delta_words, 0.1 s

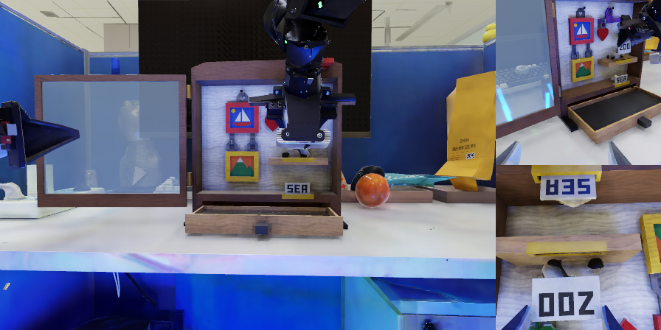R 92 -39 577, 6 67 74, -100 0 9, 45. L -223 -23 372, 58 -6 81, 81 -1 -59, 55. Camera 124, 0 3 100, 100 0 0

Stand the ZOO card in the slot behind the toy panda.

R down 9 tipaway 0 close 44 L right 0 open 1
